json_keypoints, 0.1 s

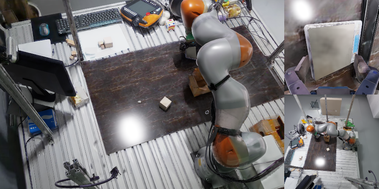R 696 -167 56, -6 -20 -98, -28 -94 21, 79. Camera -88 536 1349, 40 -20 -89, -32 -94 7
{"arm": {"points": [702.6, -142.4, 173.1, 709.5, -120.4, 45.3, 682.2, -213.3, 66.2]}}

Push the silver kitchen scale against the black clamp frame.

{"arm": {"points": [700.9, -150.5, 186.1, 708.1, -128.8, 58.4, 680.7, -221.1, 79.1]}}
